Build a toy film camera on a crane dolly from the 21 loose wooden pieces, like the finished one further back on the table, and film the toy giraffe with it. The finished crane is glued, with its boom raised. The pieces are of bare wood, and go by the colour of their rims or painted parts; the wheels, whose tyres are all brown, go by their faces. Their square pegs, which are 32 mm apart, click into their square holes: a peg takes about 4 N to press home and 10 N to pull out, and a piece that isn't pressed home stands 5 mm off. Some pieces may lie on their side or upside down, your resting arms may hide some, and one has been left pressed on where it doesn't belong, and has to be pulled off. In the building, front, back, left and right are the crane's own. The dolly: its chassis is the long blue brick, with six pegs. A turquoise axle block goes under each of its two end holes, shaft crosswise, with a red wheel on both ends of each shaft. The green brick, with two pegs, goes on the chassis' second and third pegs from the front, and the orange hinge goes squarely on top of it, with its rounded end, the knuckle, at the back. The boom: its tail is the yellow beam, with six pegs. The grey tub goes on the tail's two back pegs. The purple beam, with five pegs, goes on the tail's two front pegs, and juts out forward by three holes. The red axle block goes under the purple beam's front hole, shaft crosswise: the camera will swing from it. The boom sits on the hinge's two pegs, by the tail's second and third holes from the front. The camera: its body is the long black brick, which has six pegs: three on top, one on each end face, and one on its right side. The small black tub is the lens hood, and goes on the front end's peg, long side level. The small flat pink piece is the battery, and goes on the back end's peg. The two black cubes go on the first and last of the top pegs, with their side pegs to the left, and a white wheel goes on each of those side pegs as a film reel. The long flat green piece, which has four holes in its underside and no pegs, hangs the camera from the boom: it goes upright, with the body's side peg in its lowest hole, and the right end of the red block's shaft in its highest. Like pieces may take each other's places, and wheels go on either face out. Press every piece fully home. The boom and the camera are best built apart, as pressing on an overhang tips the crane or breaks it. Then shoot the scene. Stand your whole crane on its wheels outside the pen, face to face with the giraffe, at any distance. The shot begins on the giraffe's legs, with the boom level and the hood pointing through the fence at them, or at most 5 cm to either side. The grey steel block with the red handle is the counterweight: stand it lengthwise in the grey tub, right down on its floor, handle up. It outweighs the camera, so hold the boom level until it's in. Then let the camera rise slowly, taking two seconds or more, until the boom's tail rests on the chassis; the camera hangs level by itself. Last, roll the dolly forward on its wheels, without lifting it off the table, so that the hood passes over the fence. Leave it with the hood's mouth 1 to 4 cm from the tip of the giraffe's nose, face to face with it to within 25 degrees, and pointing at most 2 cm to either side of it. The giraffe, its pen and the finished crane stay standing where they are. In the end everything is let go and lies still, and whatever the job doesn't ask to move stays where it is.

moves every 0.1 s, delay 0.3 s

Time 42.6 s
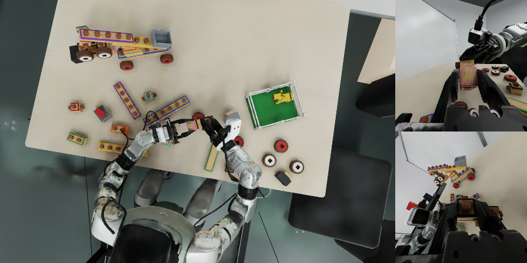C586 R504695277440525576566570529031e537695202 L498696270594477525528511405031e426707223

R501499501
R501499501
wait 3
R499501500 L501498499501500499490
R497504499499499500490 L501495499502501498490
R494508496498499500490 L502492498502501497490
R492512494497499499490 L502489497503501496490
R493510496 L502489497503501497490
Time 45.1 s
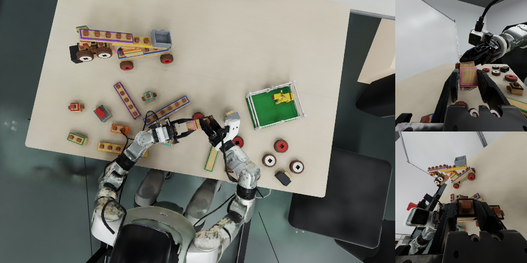C586 R503696277440524576565570529031e536696202 L498695270594477526529512405031e425707223

R504498502 L501503499
R504497502 L501503500
R503497502 L501503500
R503497502 L500502500
R503497502 L500502500
R503498502 L500502500
R502498501 L500502500
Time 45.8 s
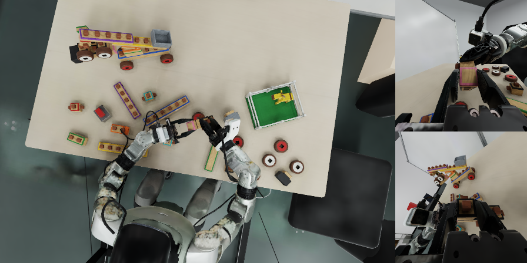C586 R504696277440525576566570529031e537696202 L498695270594477526529512405031e425707223

R502498501
R502498501
R502498501 L500502500
R502498501
R502498501
R501498501
R501499501
R501499501501501500540
R501499501501501500540
R498501499500499500534
R492507495497496500515 L500494500
R493506496497497500500 L500495500
R496504498 L500495500
R498502499 L500496500
R498501499 L500497500
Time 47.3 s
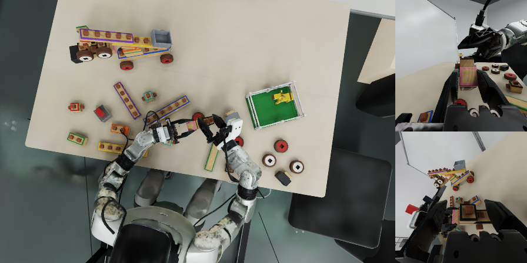C586 R505695277442524578566569529071e537696201 L498697270594479526528510405031e425707223

R508499489499501500500 L500497500
R517498479499502499500 L500498500
R528500474498506497500
R532501476497511495500
R529502481497511495500
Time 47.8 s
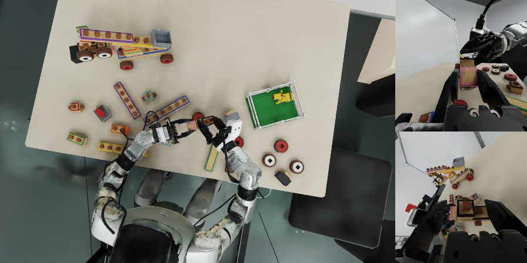C586 R507697274443526578567570526071e538696199 L498696270594478526529511405031e425707223

R530502482496512494500e501504482
R534505483495514493500e500505482
R529506485496512494500
R530508484495513494500
R533509483494515493500
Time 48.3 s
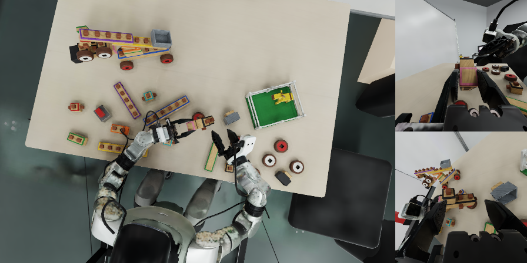C586 R521699265459536584576565509071e541697188 L498696270594478526528511405031e425707223

R529507486495513494500
R530505486496513494500
R533508484494515493500
R529507486495513494500e498502491
R530506486495513494500e497503494
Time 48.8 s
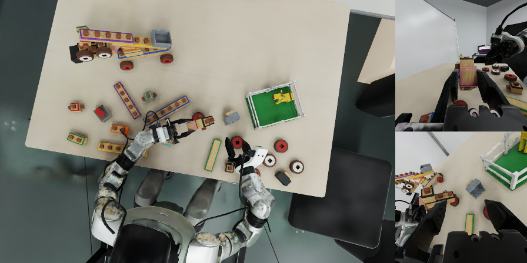C586 R533704259479546586581558489071e541698182 L498696270594478526528511405031e425707223

R533510484493514493500
R530510485493513493500
R531511485492514493500
R536511483492516492500
R531510485493513493500
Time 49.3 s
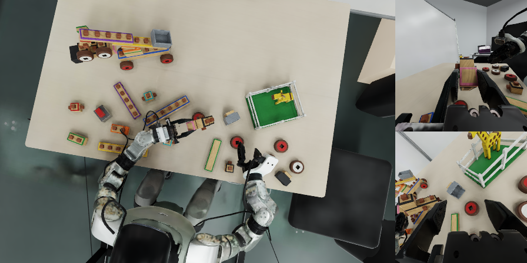C586 R545708253500555584581549468071e540698178 L498696270594478526528511405031e425707223

R533510484492514493500
R537512482491516492500
R532511483492514494500e498503499
R533511482492515493500e497503501
R536513480490516493500
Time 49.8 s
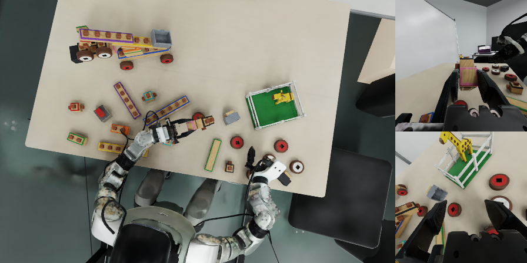C586 R557712248520562576577537449071e540698176 L498696270594478526528511405031e425707223

R531511482491514494500
R533512482491514494500
R536511481491516493500
R532510483491514493500
R530510483491513493500
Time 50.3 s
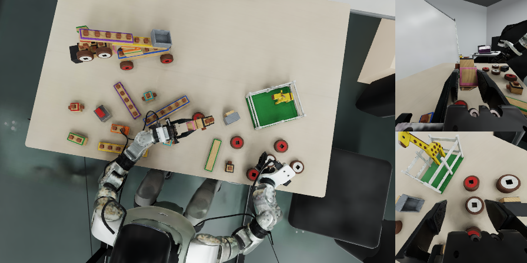C586 R569717242538568563569526432071e540699176 L498696270594478526528511405031e425707223

R530510483491513493500
R531510482491513494500
R522506487493509495500
R519506489494507496500
R517506491495506496500
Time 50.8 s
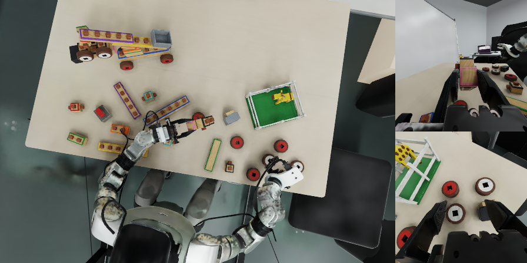C586 R581721237553570547556512418071e541698177 L498696270594478526528511405031e425707223

R518506491496506496500
R516504492496505496500
R514503493496505497500
R513502493497504497500
R513503493497504497500
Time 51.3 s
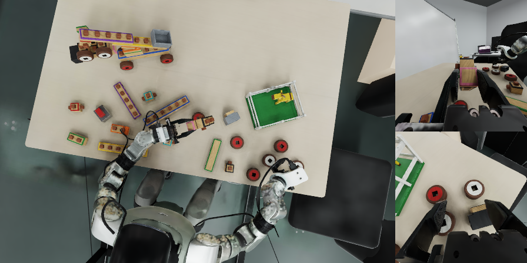C586 R587724235559571539550506413071e541697179 L498696270594478526528511405031e425707223

R513502492497504496500
R511502493497504497500
R509500494497502497500
R507499496498501498500
R505498496498501498500
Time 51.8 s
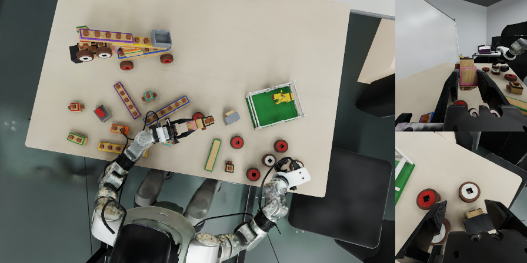C586 R590726233561571534546503411071e542697180 L498696270594478526528511405031e425707223

R505498496
R504498496
R504498495
R504499496
R502499497
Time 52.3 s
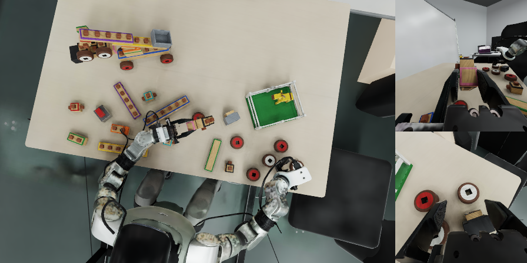C586 R591726234562571534545503411071e542697180 L498696270594478526528511405031e425707223

R502499499
hold
hold
hold
hold
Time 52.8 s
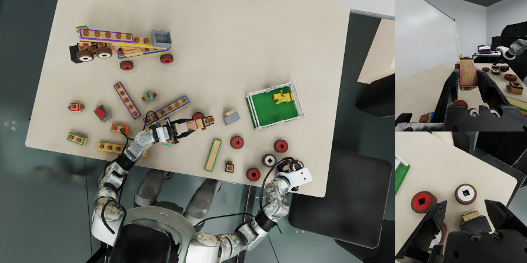C586 R592726233563571532545501411071e542696181 L498696270594478526528511405031e425707223

R505506502
R510510503
R512513504
R511511503
R506508502
R506505502
R505505504
R506505504
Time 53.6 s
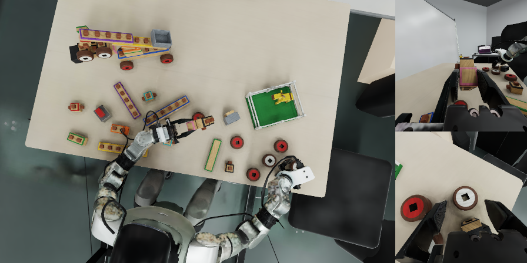C586 R595730233563571531544500410071e543695183 L498696270594478526528511405031e425707223

R506506503
R506506503
R505505503
R503502502
hold
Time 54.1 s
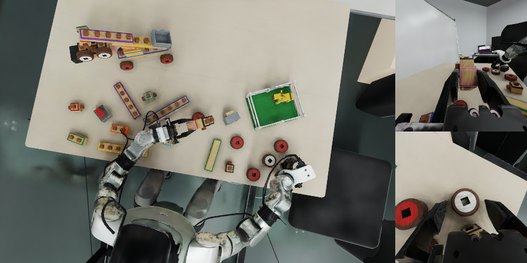C586 R598733235563571532544501410071e543695184 L498696270594478526528511405031e425707223

R500499502
R500499502
R500498502
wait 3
R500500501500500500460
R500500501500500500460
R500500500500500500460
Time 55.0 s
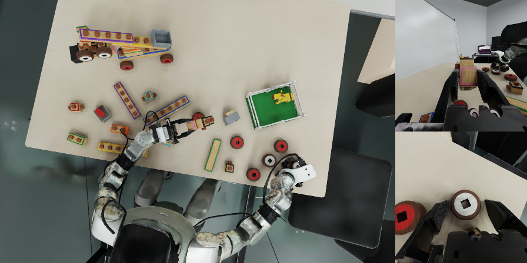C586 R598734235563571532544500410071e543694185 L498696270594478526528511405031e425707223

R500501499500500500460
R500501499500500500460
R500500499500500500460
L501489500506498505490
L501479501512496509490
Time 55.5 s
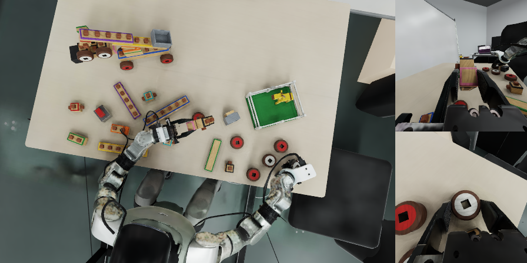C586 R598733235563571532545501410051e544694186 L498696270594478526528511405031e425706224

R495489502500499500490 L502471500517495513490
R490477505500498500490 L503471499517494513490
R479473514500494501490 L503475500516494512490
R471476520501492502490 L503479501514495511490
R468482521501491503490 L502484502511495510490
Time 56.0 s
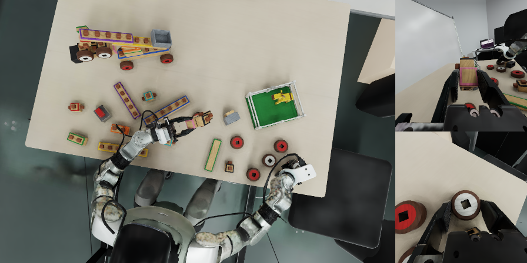C586 R597730235564571531545499411051e543694185 L498688271595486528531531410031e422702227

R465485523501491503490 L502486504511495509490
R463486523501490503490 L503487505511495509490
R462486524501490503490 L503487507512495509490
R462487523500490503490 L504494509512494510490
R462487524500490503490 L505499511512494510490
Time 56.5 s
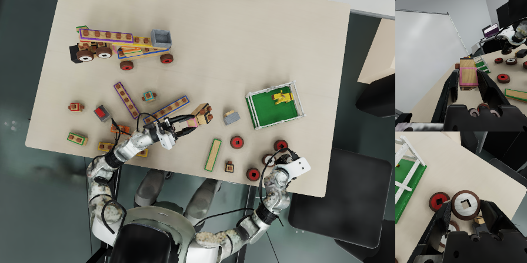C586 R585722243558572538555500417051e543695187 L500679272595494531530552420031e420696232

R461488523500489503490 L506502513511494509490
R461489523500489503490 L504508512512494509490
R460489524500488503490 L502514512511493509490
R459489524500488503490 L501516509512494509490
R459489523499488502490 L500516508513494509490
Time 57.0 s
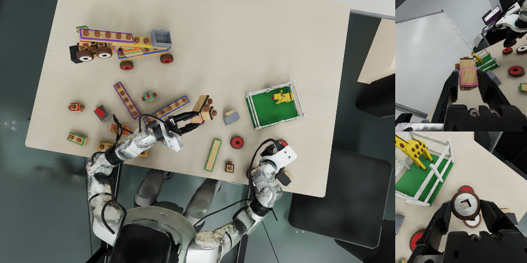C586 R571716252551573545565501424051e540696194 L503678275593501536526569432031e421692236

R459489523499488502490 L500517508513494509490
R459489524499489503490 L500517507513494509490
R459489524500489503490 L499517507513494509490
R459490523499489503490 L499518507514494509490
R460490522499489503490 L498518507514494509490
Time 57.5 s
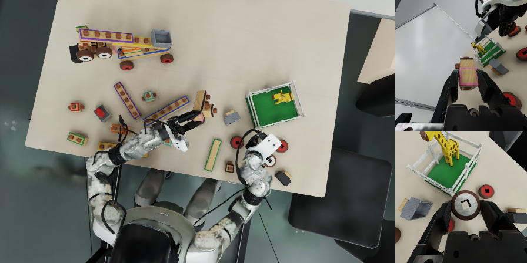C586 R555710262543574552576502435051e537695202 L504686276590507542519582446031e422692236

R459491523499489503490 L498519507513494510490
R457493524499488504490 L498520506513494509490
R459492524499489503490 L498520507513494509490e504508496
R459492522498489503490 L498519506513494509490e504509496
R460490521498489503490 L497520507513493509490
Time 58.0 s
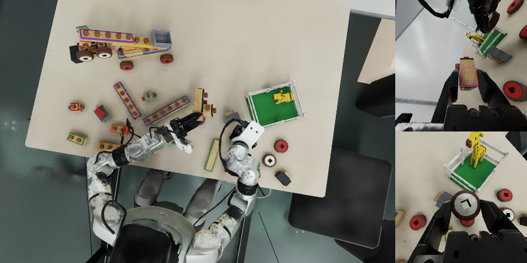C586 R540704271533574558585504447051e535690210 L504694277587511549509593463031e423693236

R460490520498489503490 L496520507513493510490
R458491521498489503490 L497521506513494509490
R461493519499490503490 L497519506513494508490
R467494517499491502490 L497517505511495507490
R474494514499493501490 L497513505509495506490
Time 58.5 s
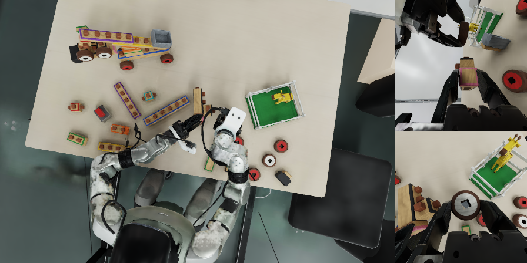C586 R524699280522576561591506460051e530684219 L505703277582513556498598480031e425695235

R482495510499495500490e483495511 L496509505506496504490
R484499508500496500490e484499508 L496504505504497502490
R486501507500496500490 L496501504502498501490
R488499507501497500490 L497500503
R485499506501496500490 L497500504
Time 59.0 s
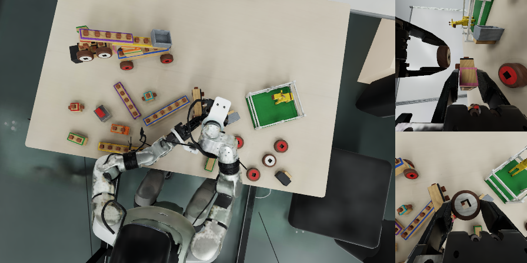C586 R514699285515578561594507468051e524680224 L505708278579513560491599491031e426697234

R485499506501496500490 L497499504
R486499506501497500490 L498499503
R486499506501497500490e488499505 L498499502
R486499506501496500490e487499505 L498499502
R489497504501497500490
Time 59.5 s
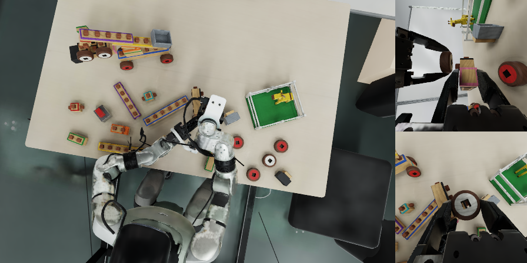C586 R511700287513577562595507470051e521681225 L505708278579513560490599491031e426697234

R495495503
R493495502
R493495502
R493495502
R493495502
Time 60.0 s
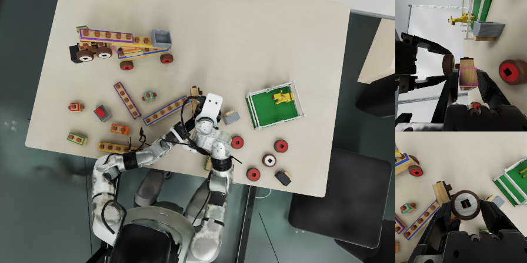C586 R509701288513577562595507471051e519681226 L504708279578513561490599492031e426697234

R495497501
R497499500
R498499500
hold
hold
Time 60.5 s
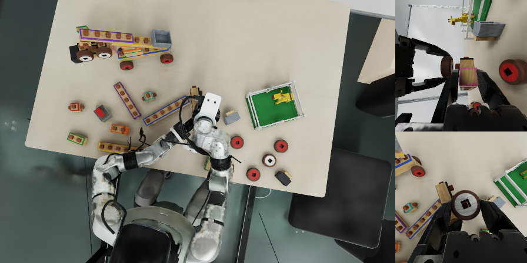C586 R508700289512577563596508473051e518681226 L504708279578513561490599492031e426697234

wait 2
R500503500499500500490
R501505499
R501506499
R501507499
R501506500
R500505500
R500503500
R500503500
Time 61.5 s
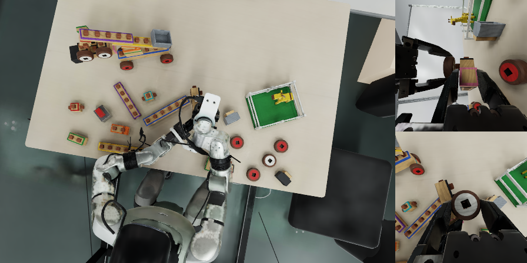C586 R508702288512578562596507473051e518681226 L504708279578513561490599492031e426697234

R500502500
R500502500
R500502500
R500502500
hold
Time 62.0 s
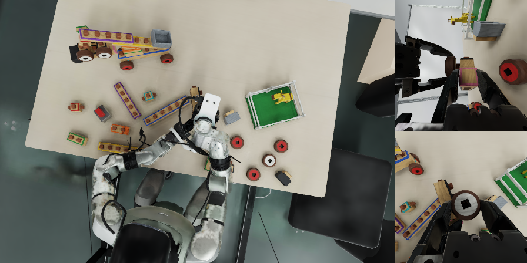C586 R508702288512577562596507473051e518682226 L504708279578513561490599492031e426697234

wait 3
R499505498499500501490 L502495500502500498490
R499511497498499501490 L503489501505500496490
R499508498 L502490501504500496490
R499506499 L502489501504500497490
R499505498 L502489501504501497490
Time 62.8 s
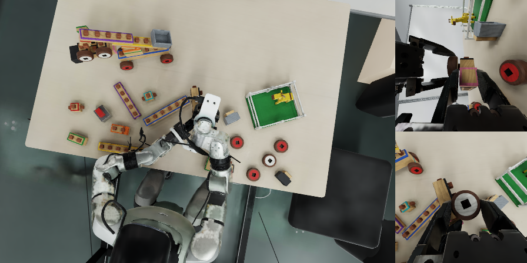C586 R508703288511578562596508472051e518682225 L504708278578513561491599491031e426697234

R500505498 L502489501504501497490
R500505498 L502489501504501497490
R500505498 L502490501504500498490
R500505498 L502491501503500498490
R500504498 L502493501
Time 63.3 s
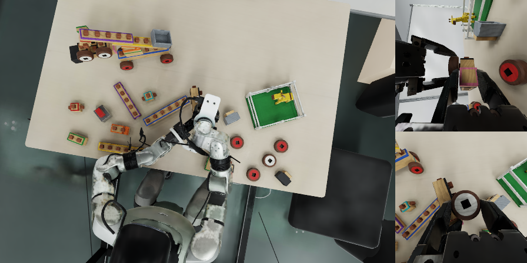C586 R508704288511578562596508473051e518683225 L504708279578511562492599493031e426697234

R500504498 L502493500
R500504499 L502493501
R500504499499500500521 L502493501
R500504498498500499521 L501494501
R500504498498500499517 L501496501
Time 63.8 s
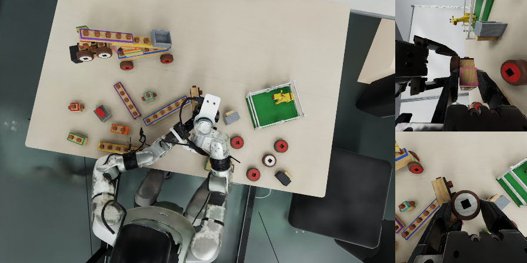C586 R508704288511578562596508473051e518683225 L504707279578511562492599493031e426697234

R498504498 L502499498
R497504498 L502499498
R497504498 L502500498
R497504498 L501500498
R496490494 L501500498
